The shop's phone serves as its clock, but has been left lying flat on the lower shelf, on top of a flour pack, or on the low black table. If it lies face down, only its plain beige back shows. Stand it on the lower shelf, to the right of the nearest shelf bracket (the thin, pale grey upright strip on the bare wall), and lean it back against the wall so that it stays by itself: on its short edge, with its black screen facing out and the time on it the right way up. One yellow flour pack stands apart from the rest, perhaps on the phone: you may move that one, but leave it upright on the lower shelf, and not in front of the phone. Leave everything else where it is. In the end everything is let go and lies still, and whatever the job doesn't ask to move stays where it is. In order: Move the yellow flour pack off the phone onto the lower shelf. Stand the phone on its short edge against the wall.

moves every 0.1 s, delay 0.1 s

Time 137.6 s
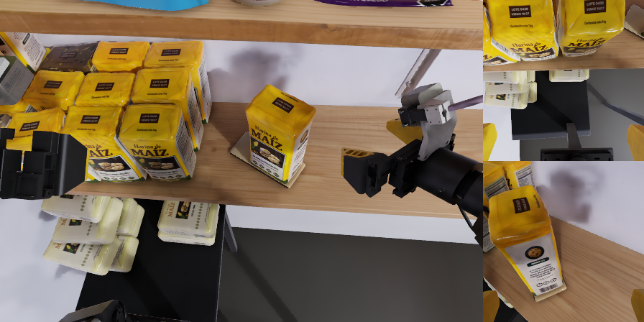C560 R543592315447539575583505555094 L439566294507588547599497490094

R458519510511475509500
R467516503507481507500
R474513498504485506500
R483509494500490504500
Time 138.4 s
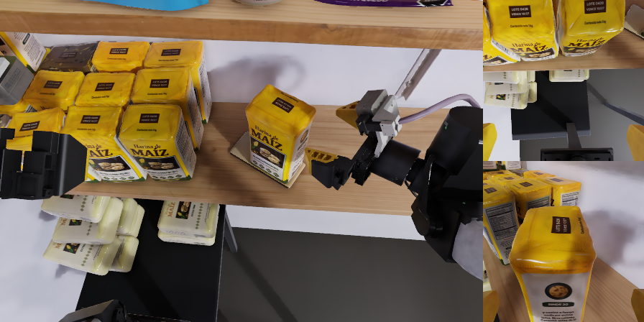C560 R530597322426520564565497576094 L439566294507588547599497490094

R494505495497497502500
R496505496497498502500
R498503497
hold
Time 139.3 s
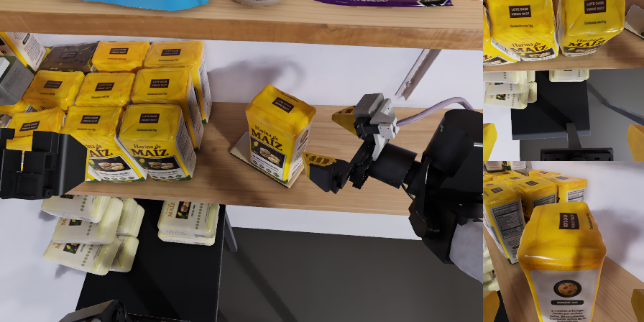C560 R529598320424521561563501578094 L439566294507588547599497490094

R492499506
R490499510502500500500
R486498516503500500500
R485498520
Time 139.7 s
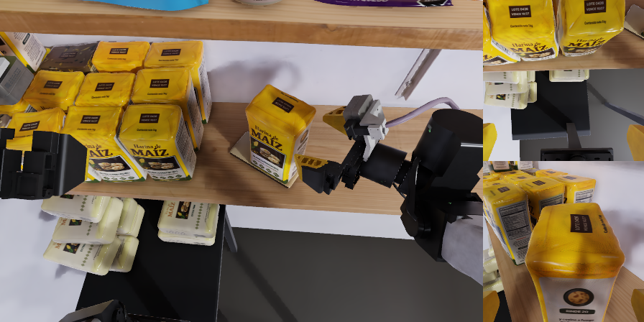C560 R525599321421520558560501580094 L439566294507588547599497490094

R483498524501503499500
R481495528502504499500
R478496526502503499500
R478497524
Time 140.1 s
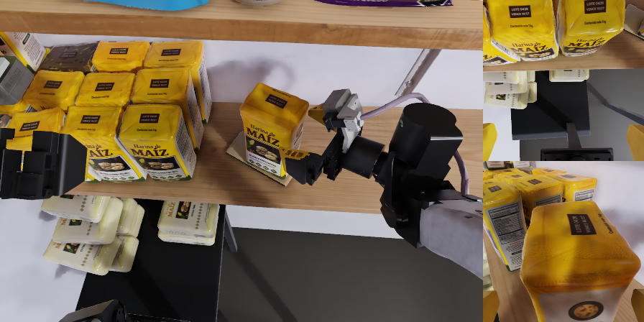C560 R519601326422520559561500580094 L439566294507588547599497490094

R482497519
R486497516
R492495511
R495495509
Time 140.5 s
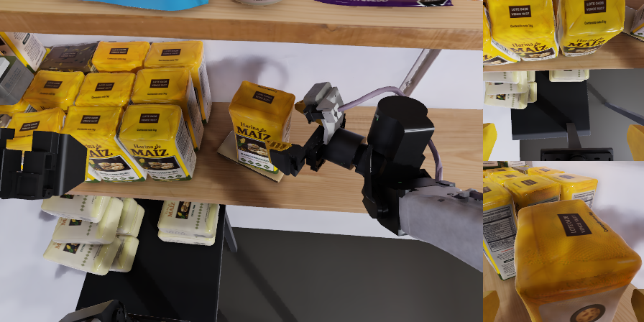C560 R514602330423521560562499579094 L439566294507588547599497490094

R496494507
R496494507
R496493506
R496493506
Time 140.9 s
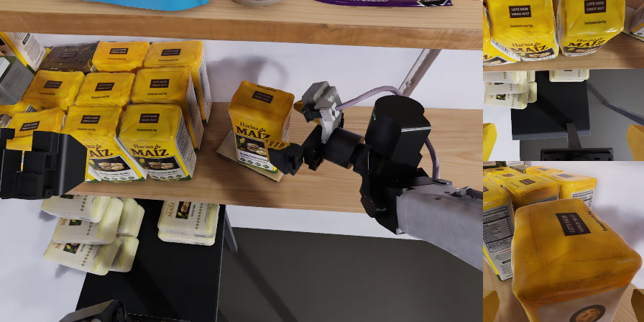C560 R513602331423521561562500578094 L439566294507588547599497490094

R497493504
R498494503
R499494502
R499495501
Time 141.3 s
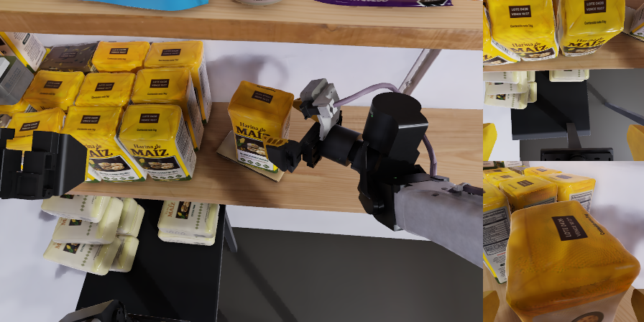C560 R513602332424521561562500578094 L439566294507588547599497490094

R499496500
R500498499
R500498500
hold
R500498499
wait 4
R500499499501499500460
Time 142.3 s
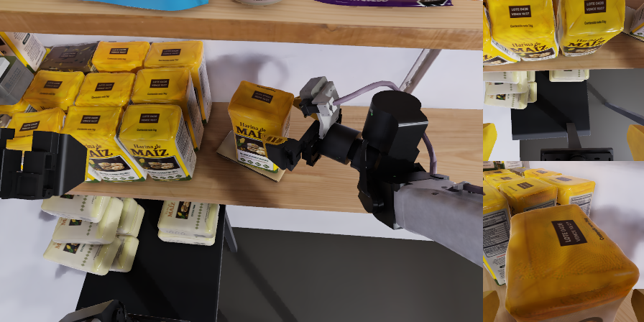C560 R513601332423520561562500578094 L439566294507588547599497490094

R500499499501499500460
R499500498500499501460
R500499499501499501460
R500500499500499500460
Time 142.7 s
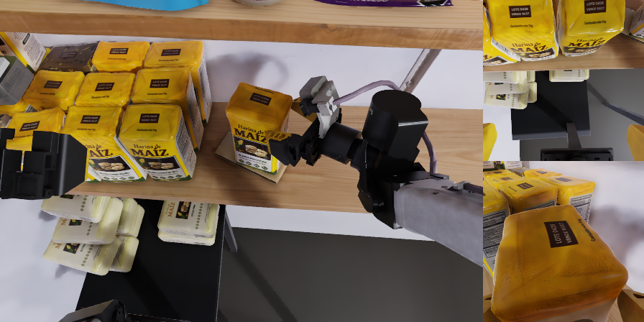C560 R513601332423520561562499578074 L439566294507588547599497490094

R500500499500499500460
R500496499
R500492499
R500485499
R500477499
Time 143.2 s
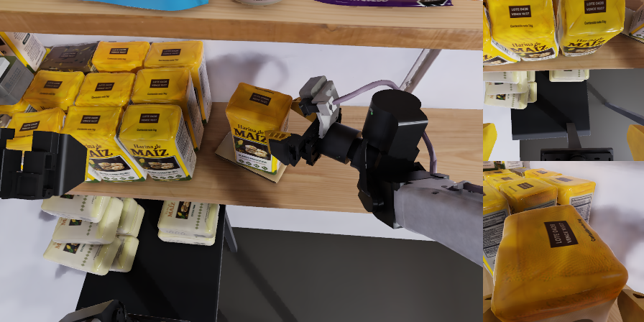C560 R512601333423521561562500578074 L439566294507588547599497490094

R500473499
R500470500503500502490
R500470501504500503490
R500471501505500503490
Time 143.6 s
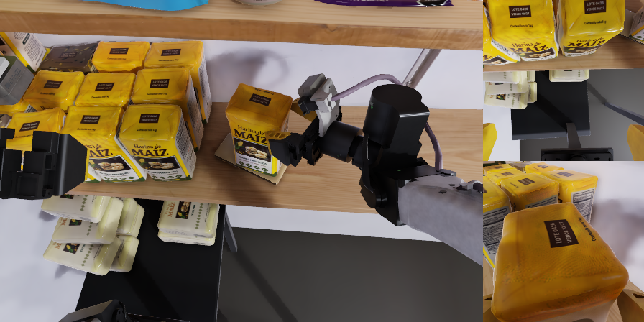C560 R513601332423525559561501579074 L439566294507588547599497490094

R500471502505500503490
R500471502505500503490
R500471502505500503490
R500471502505500503490
R500472502506500503490
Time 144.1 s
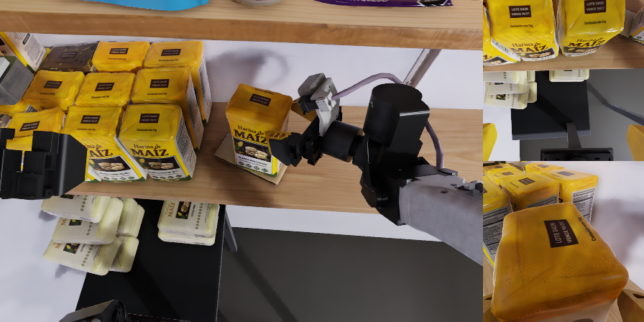C560 R513601332423525559561502579074 L439566294507588547599497490094

R500473503506500503490
R500476503507501502490
R501480504506501501490
R501487504505501500490
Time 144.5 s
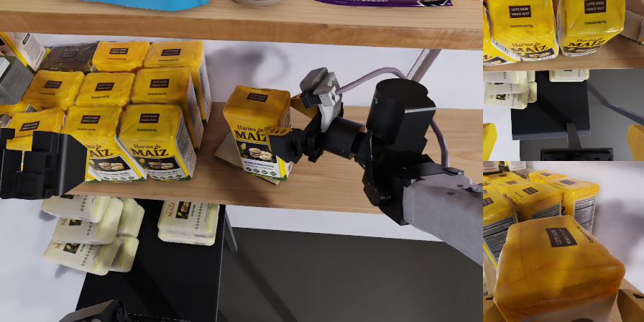C560 R512597331422523559561503579074 L439566294507588547599497490094

R501493504503501500490
R502498502
R502500501
hold
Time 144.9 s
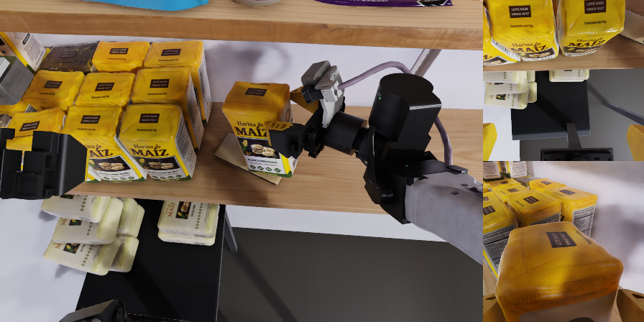C560 R512594332422521559561501579073 L439566294507588547599497490094

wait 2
R500501502
R500502503500502499490
R498503505500504500490
R497505508499505500490
R496508509498506500490
R495514510496506500490
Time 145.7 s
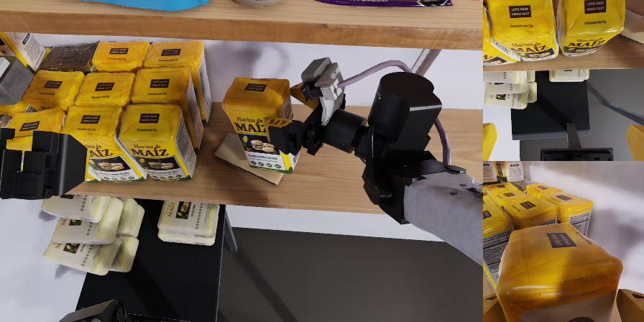C560 R512593333424519562563499578073 L439566294507588547599497490094

R495515510496506500490
R497519510495506500490
R498523509494505499490
R499524508494504499490
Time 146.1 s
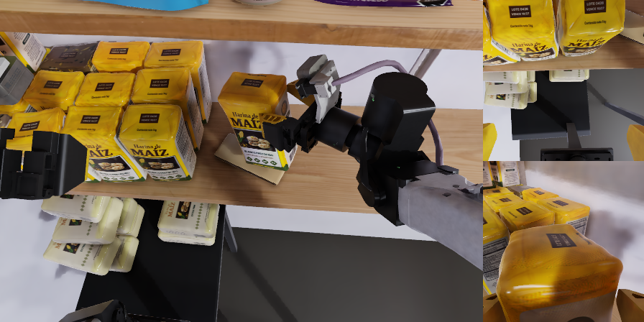C560 R510591334425517565565498576073 L439566294507588547599497490094

R500523507494503499490
R500522505494503499490
R499521505494502499490
R499521505494502499490
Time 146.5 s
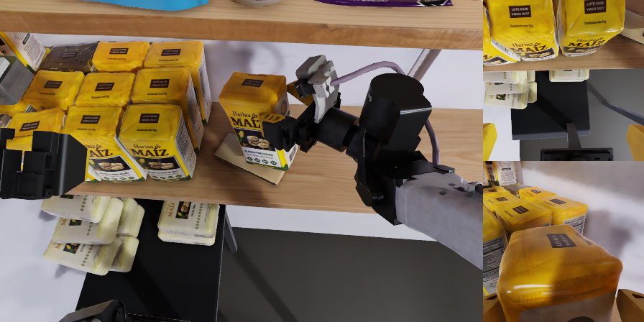C560 R510592335426517565566499575073 L439566294507588547599497490094

R499519503495502499490
R500512501497501499490
R500505500
R500505499
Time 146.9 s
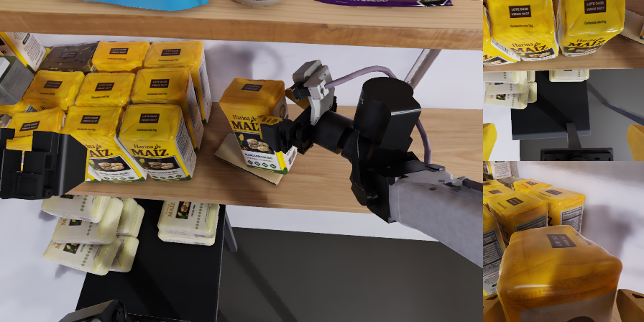C560 R510596336427520566567501574073 L439566294507588547599497490094

R501505499
R501505499
R501505499
R500505499
R500505499
R500504499
R500505499
R500504499
R501503499
R502502498500500501490
R505502496
R508504493501500501490
R510505490501500502490
R511506488
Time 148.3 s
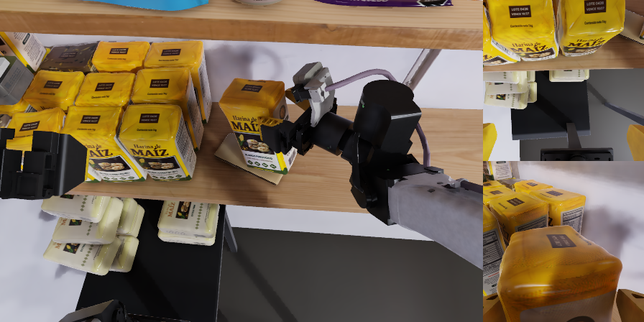C560 R510596335427518566567500574073 L439566294507588547599497490094

R514507488499500502490
R516508487499500503490
R517509486498501503490
R517509486498501503490
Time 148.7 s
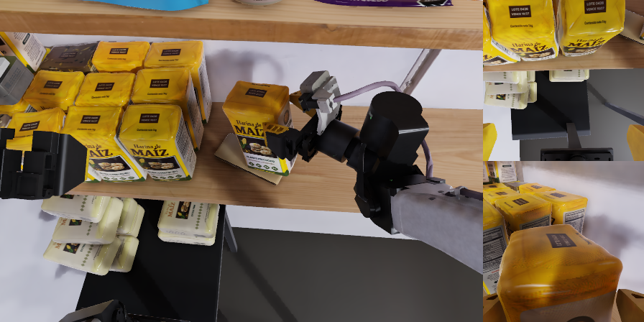C560 R512597333426514566566498575073 L439566294507588547599497490094

R517510486497502503490
R517510486497502503490
R516510487497502502490
R515510487497501502490
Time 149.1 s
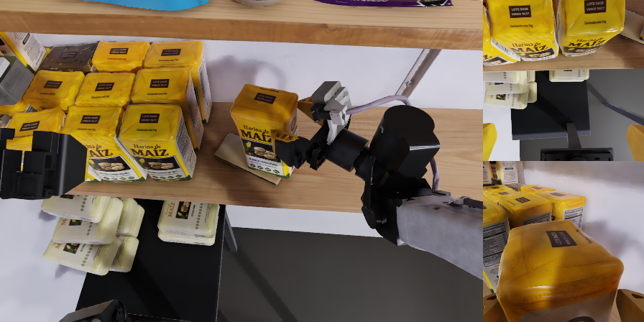C560 R515599331426511566566498575072 L439566294507588547599497490094

R513509489497501502490
R511508490497501502490
R509507492497501502490
R507506493497501501490
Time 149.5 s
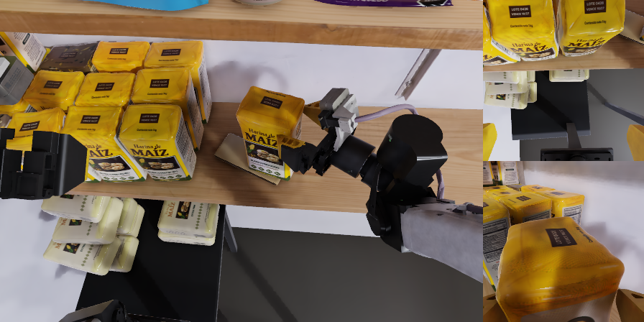C560 R518600329426510566567499575072 L439566294507588547599497490094

R506506494496501501490
R506506495497501501490
R506506495497501501490
R505506494496501501490
R504505495497501500490
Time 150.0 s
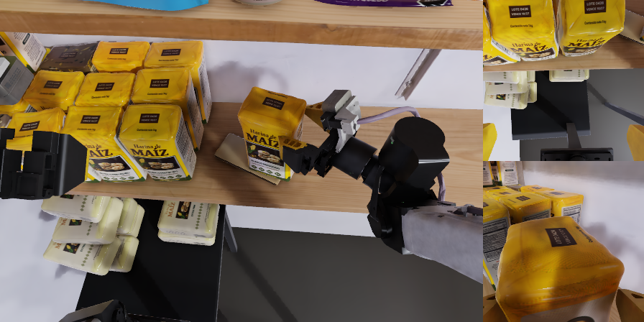C560 R519600328426510567567499574072 L439566294507588547599497490094

R503504496
R501503498
R500502499
R500502499
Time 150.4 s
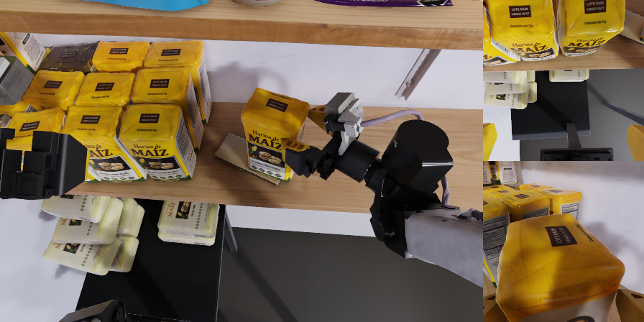C560 R520601328427510567568500574072 L439566294507588547599497490094

hold
hold
hold
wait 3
R499501500499499500523
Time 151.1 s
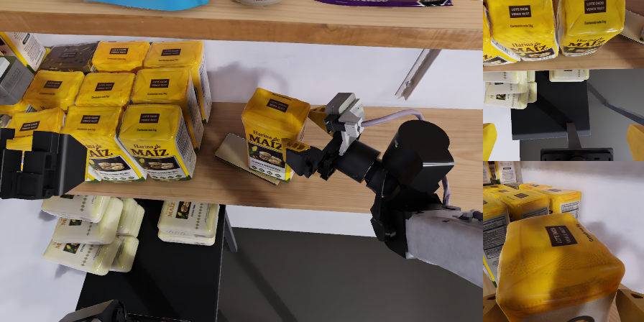C560 R520601327427511567568501573072 L439566294507588547599497490094

R499501499499499500523
R499501500499499500518
R500506502
R501508503
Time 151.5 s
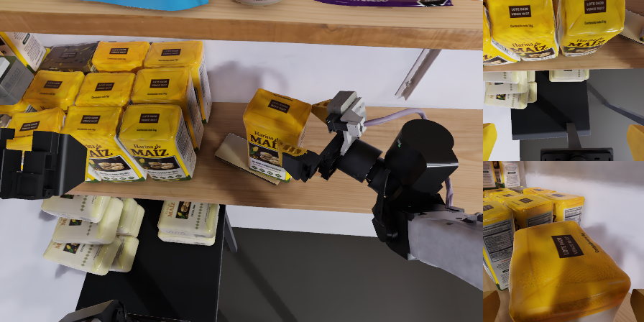C560 R519599327426509566567500575093 L439566294507588547599497490094

R501508503
R500506504498498499500
R500506504499496498500
R499501504500489497500
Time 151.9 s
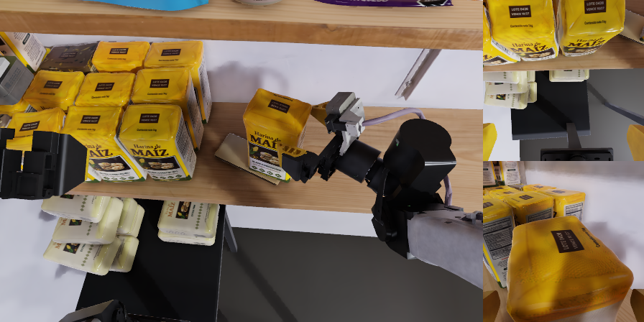C560 R519600327425511565566502575093 L439566294507588547599497490094

R498498503501484495500
R494496504503482495500
R489494503505481495500
R485497504505486497500
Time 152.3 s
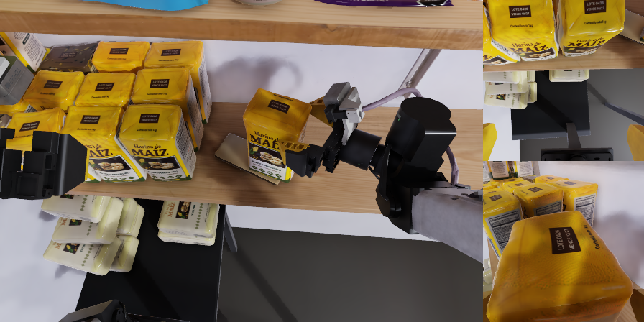C560 R518601329418517554555504583093 L439566294507588547599497490094

R483498506506491498500
R481501507504495498500
R479502508503496499500
R483501508504498499500
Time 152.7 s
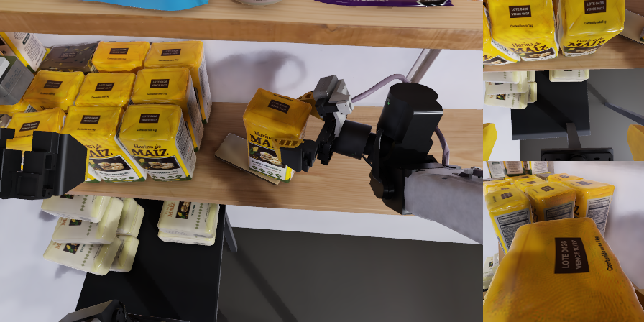C560 R514601330413517547548502588093 L439566294507588547599497490094

R488502508
R493501507
R495500506
R497500505
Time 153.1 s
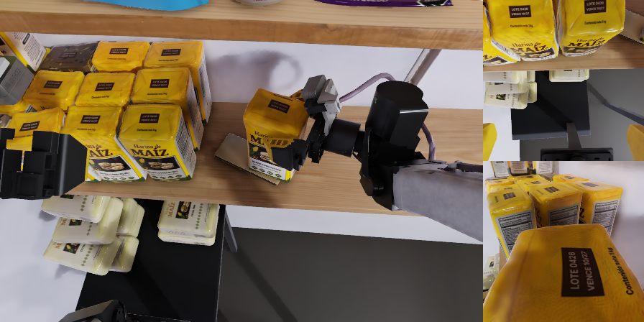C560 R511601331412516545546500589093 L439566294507588547599497490094

R496500505
R496500504
R496500504
R498500503
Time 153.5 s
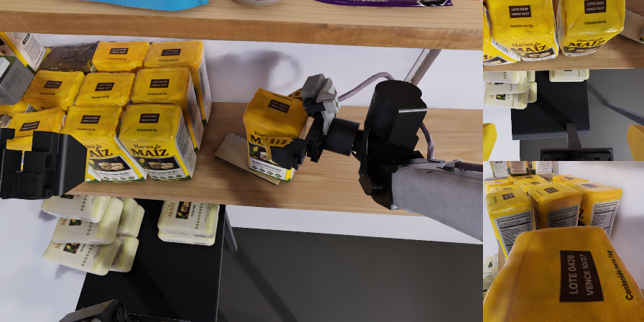C560 R510601332412516545546500589093 L439566294507588547599497490094

R499500503
hold
hold
hold
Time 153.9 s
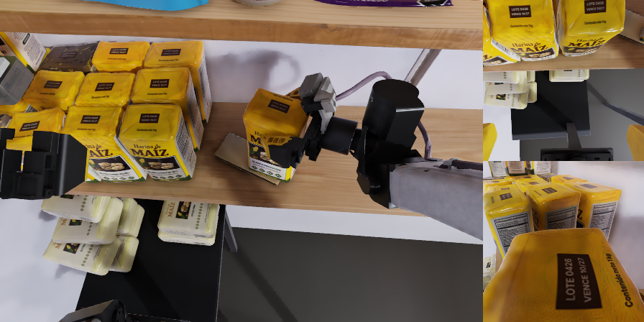C560 R510601333413516546547499588093 L439566294507588547599497490094

hold
R500500499500500500460
R500500499500500500460
R501500500500500500460
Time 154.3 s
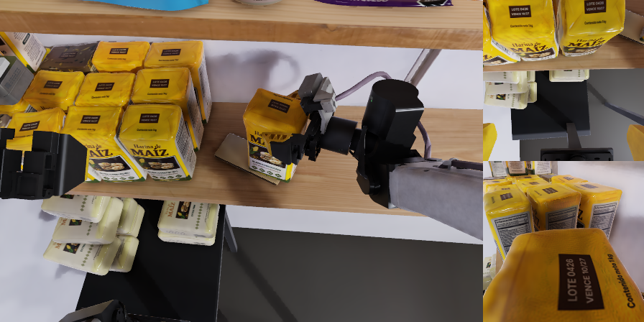C560 R510601333413516546546499589077 L439566294507588547599497490094

R500500500500500500460
R500500500500500500460
R501500500500500500460
R500497500
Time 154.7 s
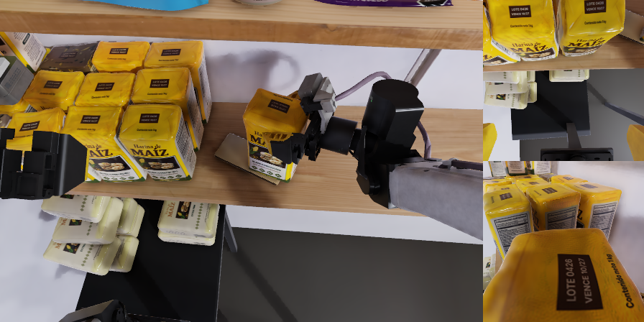C560 R510601333413516546547499589075 L439566294507588547599497490094

R500494500
R500487500
R500481500
R501478499
R501475498
R502476498
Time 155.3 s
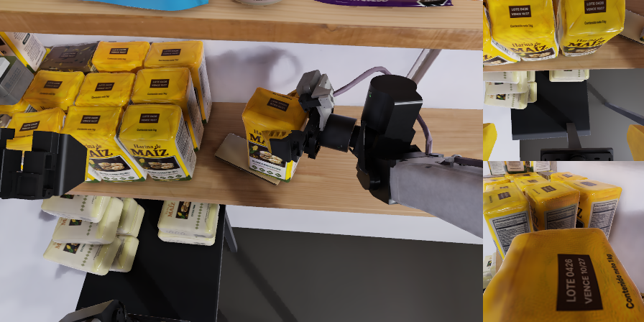C560 R510601333413518546547501589075 L439566294507588547599497490094

R501476498503500501490
R501476498504500502490
R501476498504500502490
R501477498504500502490
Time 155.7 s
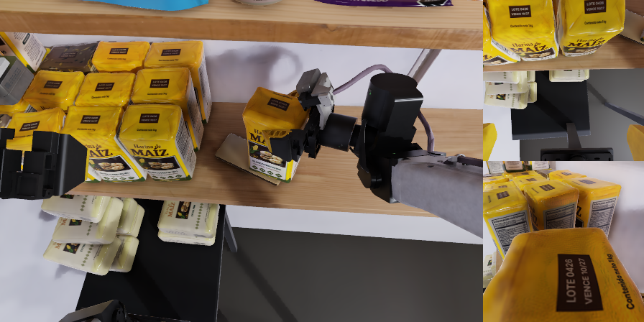C560 R510601333413520546547502588075 L439566294507588547599497490094

R501477498504500502490
R501477498504500502490
R500478498505499502490
R500479497506498502490
